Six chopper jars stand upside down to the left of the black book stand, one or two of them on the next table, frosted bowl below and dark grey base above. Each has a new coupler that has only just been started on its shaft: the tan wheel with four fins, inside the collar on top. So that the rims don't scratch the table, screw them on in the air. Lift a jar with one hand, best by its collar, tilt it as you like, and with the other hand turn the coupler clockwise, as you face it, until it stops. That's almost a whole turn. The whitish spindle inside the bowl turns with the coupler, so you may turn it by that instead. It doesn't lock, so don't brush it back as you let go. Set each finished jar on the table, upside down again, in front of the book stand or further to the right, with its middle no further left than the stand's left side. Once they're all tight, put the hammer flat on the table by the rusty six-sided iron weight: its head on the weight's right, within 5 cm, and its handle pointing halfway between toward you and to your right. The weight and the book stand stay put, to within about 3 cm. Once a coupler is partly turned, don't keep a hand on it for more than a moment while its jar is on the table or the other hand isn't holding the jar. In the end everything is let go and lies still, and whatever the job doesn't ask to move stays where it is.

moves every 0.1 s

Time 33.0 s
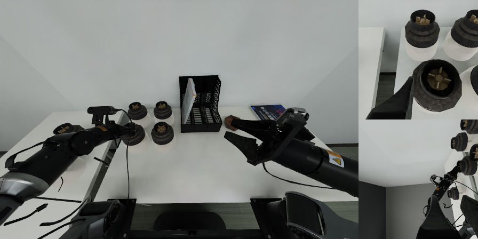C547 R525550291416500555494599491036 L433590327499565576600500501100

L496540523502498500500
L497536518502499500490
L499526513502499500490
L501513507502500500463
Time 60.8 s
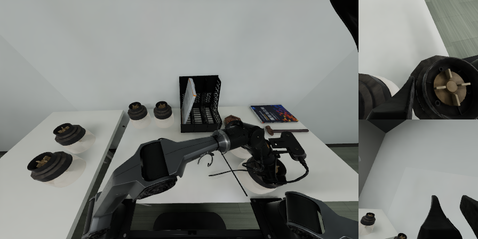C547 R531496286424459550563471572035 L583603284567572482477498403099

R501499500467482523500 L492492506
R501499501467482522500 L471480509499495503500
R501499501467483522500 L450472512497490506500
R501499501468483522500 L429478513494484509500
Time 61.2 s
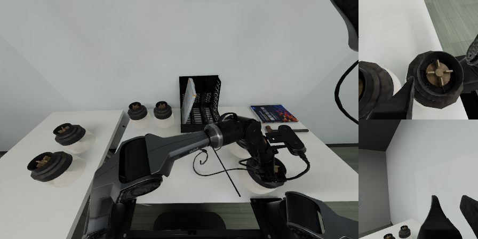C547 R531496286424460550549515586035 L573594284567573484483495402099

R502499501468483523500 L417487516492479510500
R498511503466484520500 L412499515491476510500
R495524505464484518500 L413503515491474509500
R490548508460486514500 L414504515491473507500
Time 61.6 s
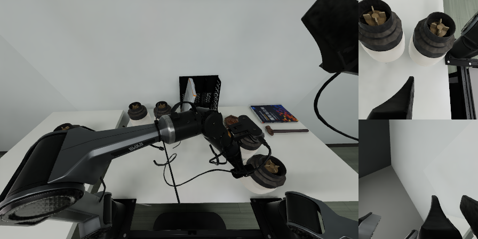C547 R529501287422464551525557578035 L544589288562578493510483402099

R488565509458487511500 L414504514492473506500
R491574508457489510500 L414505514493472506500
R494577506456491510500 L413505513493471506500
R497578504456494510500 L412507512494471506500
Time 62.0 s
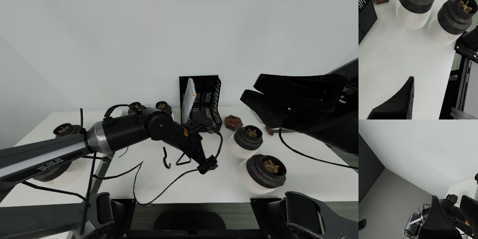C547 R524526290417484554511590543035 L516587292560580506541476412099

R500578502456496510500 L411509509494471506500
R503565501458498512500 L410510507494470507500
R505551500459499515500 L409510506495469508500
R505528500462500519500 L408510504496467509500
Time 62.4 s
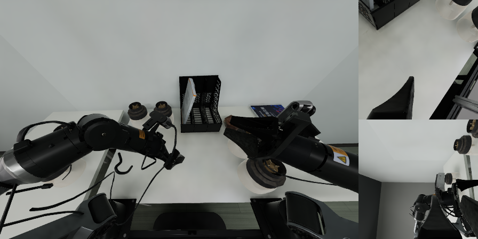C547 R524547290416500554500600501035 L490587294554582520566473430099

R505512501463501522500 L408511503496465510500
R505502502465502523500 L407512501497463512500
R505500502465502524500 L407511499498461513500
R505501502465502524500 L406510497498460515500
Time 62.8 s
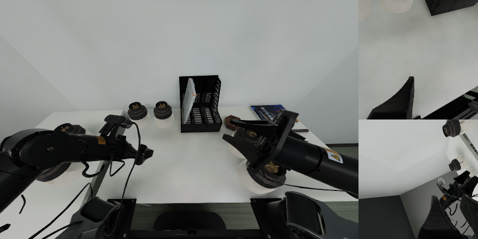C547 R524550290415502553474586456035 L457587296531586542594481470099

R505501502464502524500 L406510496498458516500
R505501502464502524500 L406509494498458517500
R505501502464502524500 L406509493498458517500
R505501502464502523500 L405508490499459516500
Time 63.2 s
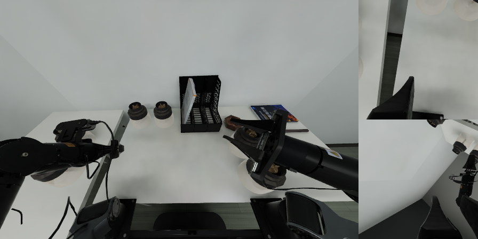C547 R524550290415502553456552427035 L426588295493587550598497520099

R505501503464502523500 L405507490500460514500
R505501502464502523500 L405506490502462512500
R504501501464502524500 L405507490502463510500
R504501501470502520500 L406507489504465509500
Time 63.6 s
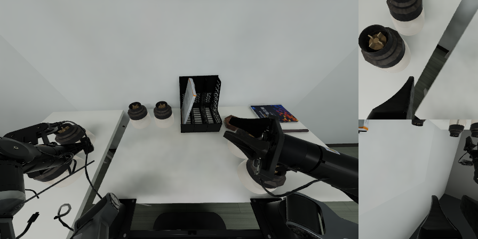C547 R524550291415502553448508415035 L396587293460581543579506561099

R504502501475502516500 L406507488506466507500
R505502502485502510500 L411506487508468506500
R505502503492503505500 L415505487509471505500
R505503502497502502500 L434502491508478505500
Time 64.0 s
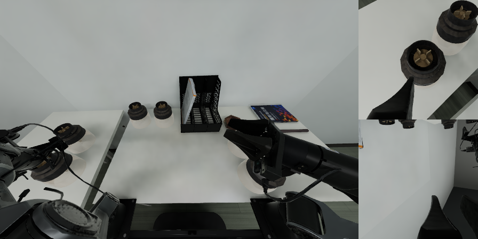C547 R524550291415501552448490415035 L369589290443575534553502585099

R505503503498503501500 L451500495506485504500
R505503502 L472502497503492502500
R505503503 L484501497500496501500
R504502502 L491503497
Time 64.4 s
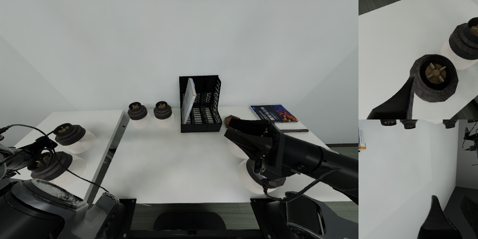C547 R525551291416501554447488416035 L360589290439572532545499589099

R502501501 L493504498
L494504498
L494504498
L495503498
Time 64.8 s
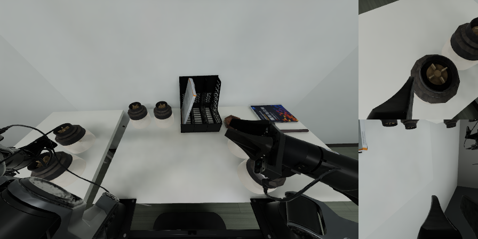C547 R525551291416501554446487417035 L360590290439573531544499590099

L497501498
L498500499
hold
hold
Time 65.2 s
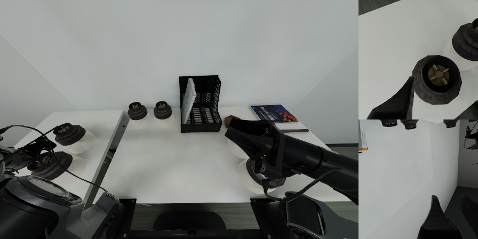C547 R525551291416501554446487417035 L359590289438573530544500590099

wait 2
L496509502
L492517504
L486530507
L484540508
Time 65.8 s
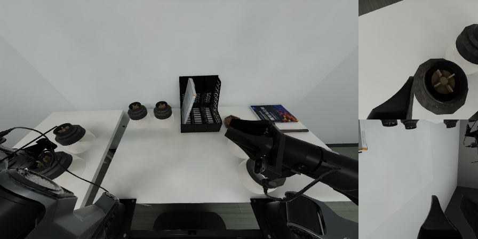C547 R525551291416501554446487417035 L354595290437572530543500590099

L487536507499501499491
L491527507500501499491
L497515505500501499463
L502509503500501499467
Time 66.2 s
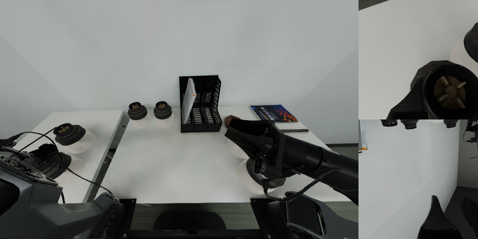C547 R525551291416501554446487417035 L350602292437572530543500590075

L504507501500501499482
L505507501500501499486
L505507501499501499486
L505507500499501498486
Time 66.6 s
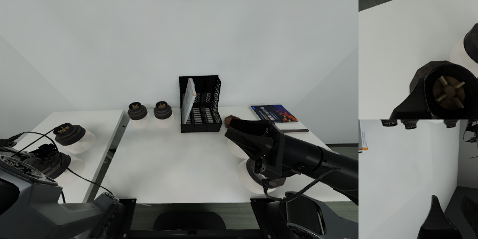C547 R525551291416501554446487417035 L350602292437571530543500590073

L505496500
L504484500
L520467503501502495490
L535450506503502493490
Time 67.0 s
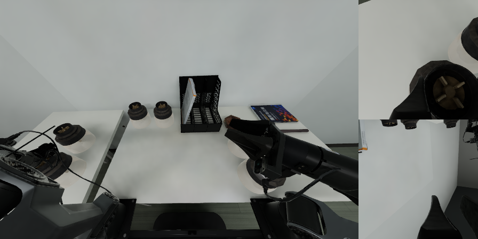C547 R525551291416501554446487417035 L354600292443576530544498590073

L557445511507504492490
L571446517511506491490
L580456518513508489490
L584462519514509486490
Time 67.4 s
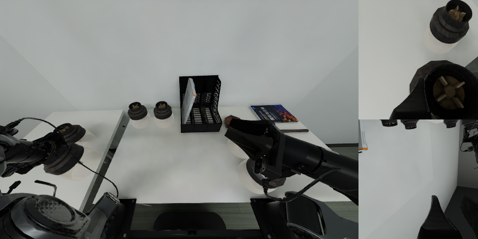C547 R525551291416501554446487417035 L377587296456581539549485586073

L586465518515510485490
L586465518516511484490
L587465517517512482490
L588466516517513481490
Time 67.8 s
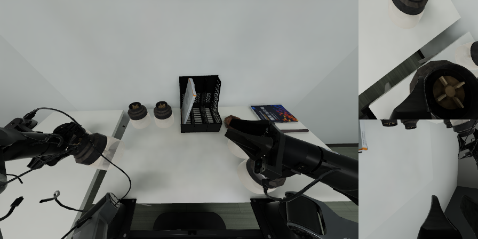C547 R525551291416501554446487417035 L405580301479581555554463576073

L590465514517515479490
L591465512517516477490
L591463510516518473490
L592462508515520470490
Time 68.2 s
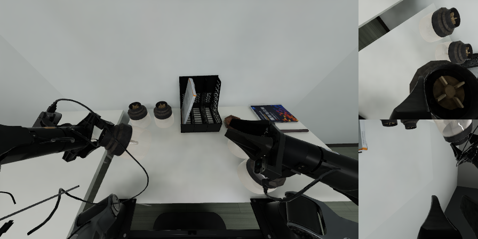C547 R525551291416501554446487417035 L433573306511574566553439559073

L592459504512523467490
L592456501509525465490
L590453499506527463490
L590452497504528461490
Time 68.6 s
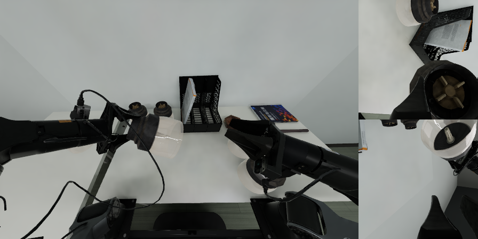C547 R525551291416501554446487417035 L463563306555558560541418541073

L584454499501527461490
L579455499499526462490
L560463499499520470490
L543471499501515477490
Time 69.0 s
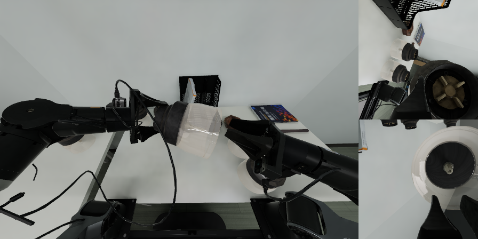C547 R525551291416501554446487417035 L487554306586534538521409535073

L524479499501508486490
L512484499501503492490
L506485497502501494490
L504486497502501495490
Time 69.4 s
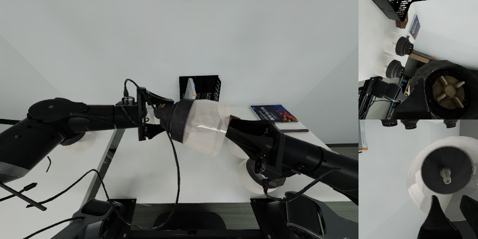C547 R525551291416501554446487417035 L490554307589530535517408535073

L504486497501501495490
L504487496501501495490
L503488496501501496490
L502491497
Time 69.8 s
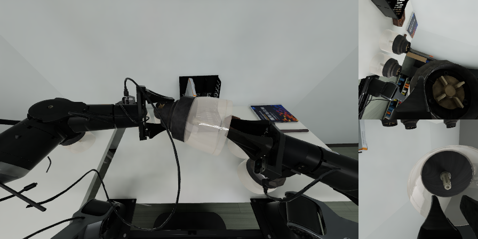C547 R525551291416501554446487417035 L491552307590527535514407535073

L501493498
L500495498
L500496498
L500498498
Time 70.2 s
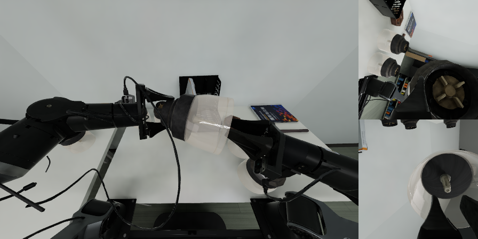C547 R525551291416501554446487417035 L491551307590526535513407534073

L500499498
hold
hold
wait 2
L506500500500503500490
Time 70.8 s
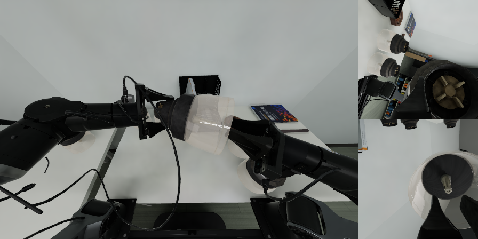C547 R525551291416501554446487417035 L491550307590525535513407534073

L513501500500506500490
L528502501500511501490
L540504503499515501490
R501500500500500500493 L536504506499513501490
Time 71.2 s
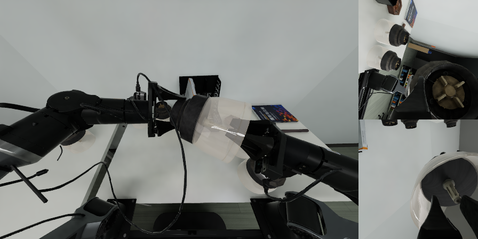C547 R526550292417500555445487417034 L500550307594525524517407531073

R500500500500499500493 L528504506500510501490
R497502498500498499468 L519505497499509500490
R495503497500497499471 L513504491498508500490
R496503499499499499486 L510504487498508500490
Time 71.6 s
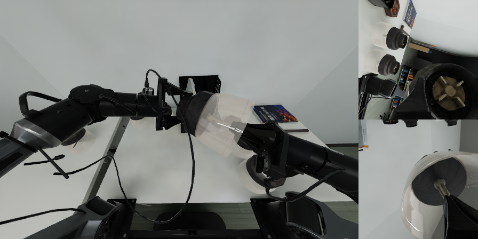C547 R526550291416500555446487417000 L503550311594526523518406530073

R497503500 L509503486498508500490
R497503501 L509503486498508500490
R497503501 L509503485498508500490
R497503501513499490500 L509503485498508500490
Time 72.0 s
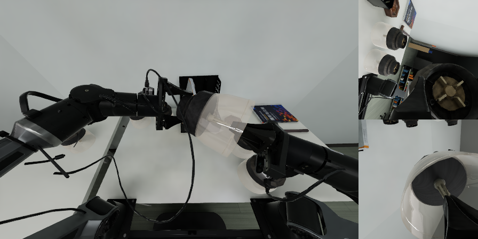C547 R526550291417500555445488417000 L503550311594526523518406530073

R497503501527499481500 L509503485498507500490
R497503500553499463500 L509503485498507500490
R496503500574500450500 L509503485498508500490
R496503499595500436500 L508503485497508500490
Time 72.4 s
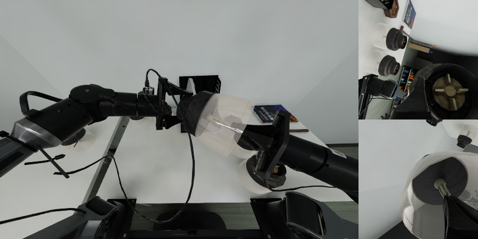C547 R526549292417499556454557432000 L503550311594525524518406528073

R496503499607500429500 L508504485497507500490
R496504499613500424500 L508504485497507500490
R496505499615501423500 L508503485497507500490
R496506499616501422500 L508503485496507500490
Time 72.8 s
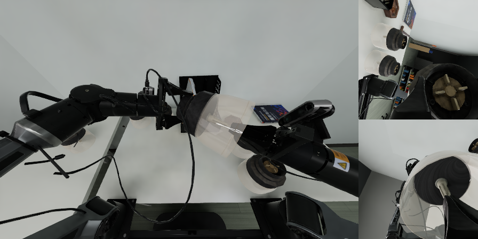C547 R526548290417498556517594529000 L503550311594526524519406528073

R496506500616502422500 L508503485496507500490
R497507501616502422500 L508503485496507500490
R497507501616502422500 L508503485497507500490
R497507502616502423500 L508503485497507500490
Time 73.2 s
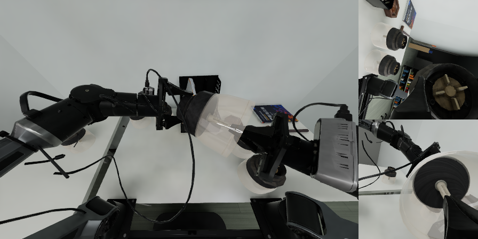C547 R525549289416497554548448571000 L503550311594526524518406529073

R498507502616502423500 L508503485497508500490
R498506503612502426500 L508503485497508500490
R498505503607502429500 L508503485497507500490
R498504503591501439500 L508503485497507500490
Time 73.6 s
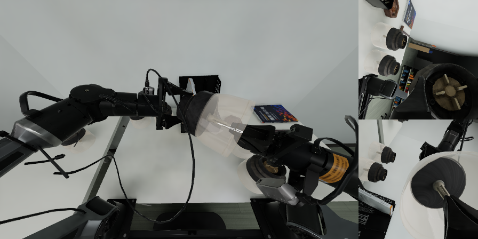C547 R526550290415499553477411460000 L504550311594526524518406529073

R498504502578501448500 L508504485497508500490
R498503502558500461500 L508504485497508500490
R498503502545500469500 L508504485497507500490
R497502501531500478500 L508504485497507500490
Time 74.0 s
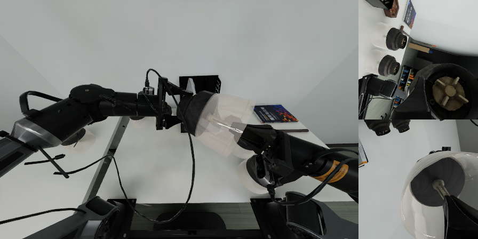C547 R526550291416500554449470419000 L504550311594526524518406529073

R497503501523500483500 L508504485497508500490
R497502501513500490536 L508504485497507500490
R497502501507500494536 L508504485497507500490
R498502503502500497525 L508504485497508500490
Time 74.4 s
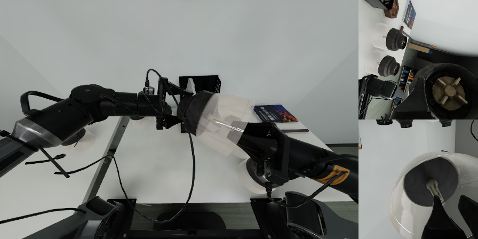C547 R525550289414500551449487415030 L504550312594526524518406529073

R500502506501502498505 L508503485497508500490
R500502506501502498500 L507503484497508500490
R500502506501503498500 L507503484498508500490
R500502506501503498500 L507503484498508500490
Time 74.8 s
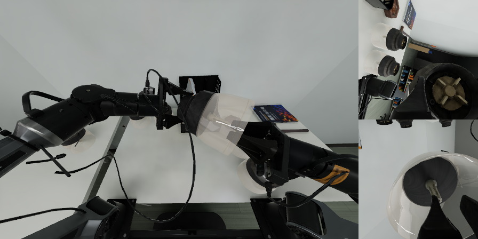C547 R525550289414500551449487415035 L504550312594525524518406529073

R500502507501503498500 L507502484498508500490
R500502507501503498500 L507503484497508500490
R500502506501502498500 L507503484497508500490
R500502506500502498500 L507503484498508500490
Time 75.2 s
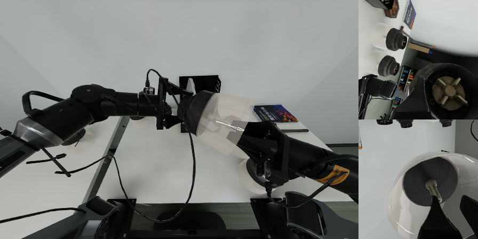C547 R525550289414500551449488415035 L504550312594525524518406529073

R500502506501502498500 L507502484498508500490
R500502506 L507502483498508500490
R500502506 L507502483498508500490
R500502506 L507503484498508500490
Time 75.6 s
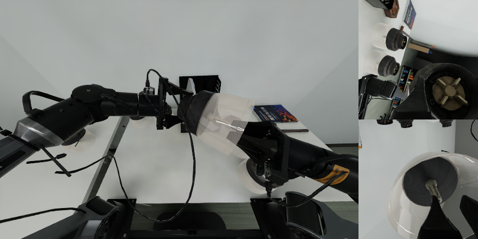C547 R525550289414500551449488415035 L504550312594525524518406529073

R500502505 L507503484498508500490
R500502506 L507502483498508500490
R500502506500502498465 L507503483498508500490
R500502505500502498465 L507503484498507500490
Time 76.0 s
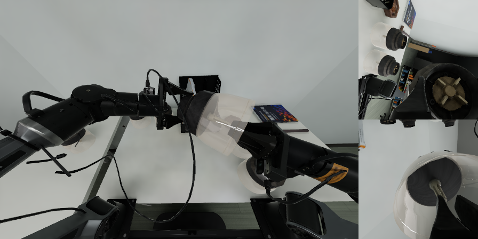C547 R526550290415500553447488416020 L504550312594525524518406530073

R498502503500501498480 L507503484498507500490
R496502501 L507503485498507500490
R497502501 L506503485498507500490
R497502501 L506503485498507500490
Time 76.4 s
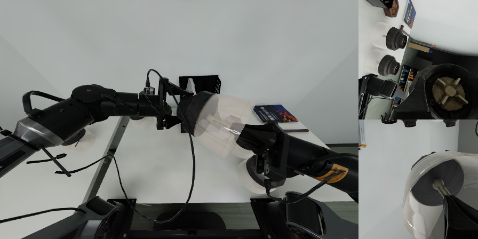C547 R526550291415500553447489416000 L504550311594525523518406529073

R497502501506500494500 L506503485497507500490
R497502502513500490500 L506503485497507500490
R497502502518500487500 L506503485497507500490
R497502501519500486500 L506503485498507500490
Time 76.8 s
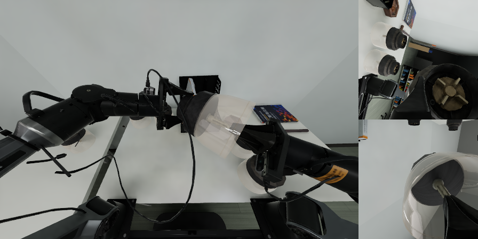C547 R526550290416500554446501416000 L504550311594525523518406529073

R497502501515500489500 L506503485497507500490
R497502502510500492500 L506503485497507500490
R497503503505501495536 L506503485498507500490
R497503503503501496536 L506503486498506500490
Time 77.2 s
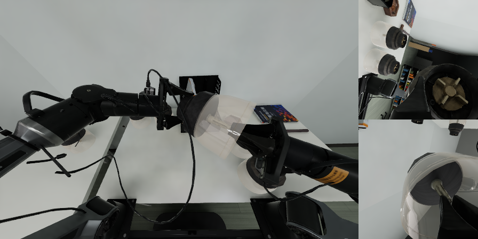C547 R525550290415500552448516416021 L504550310594525521519406529073

R498502504502501497525 L506503486498506500490
R499503505501502497505 L504502491497504500490
R500502506501503498500 L499503501
R501500506501503499500 L498503505
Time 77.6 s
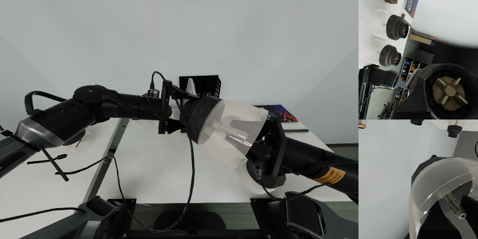C547 R524551290414501552449518416036 L507550306596525514520407530073

R502500505 L497503506
R501499502 L498502506
R501499501 L498502506
L498502505
